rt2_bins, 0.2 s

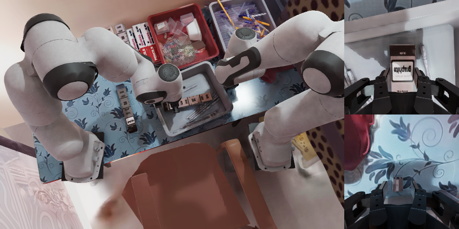R 247 -237 62, -10 4 -99, -96 -26 9, 42. L 164 1 42, 2 -6 -100, 99 16 1, 39. Camera -262 28 1201, 31 -1 -95, -6 -100 -1

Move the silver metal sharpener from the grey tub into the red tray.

0 128 128 128 128 128 128 128 128 128 125 128 128 128 255
